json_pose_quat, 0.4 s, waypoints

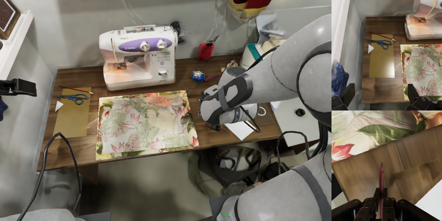R 373 -295 32, -4 -1 -100, 95 -32 -3, 9. L 352 354 392, 48 -2 -88, -2 -100 1, 88. Camera -18 6 817, 54 -9 -84, -13 -99 3
{"right": {"position": [0.373, -0.295, 0.032], "rotation": [0.007, -0.812, -0.584, 0.017], "gripper": 0.009}, "left": {"position": [0.352, 0.354, 0.392], "rotation": [0.008, 0.969, -0.007, 0.247], "gripper": 0.088}}

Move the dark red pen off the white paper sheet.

{"right": {"position": [0.333, -0.290, 0.033], "rotation": [-0.003, -0.748, -0.663, 0.001], "gripper": 0.000}}
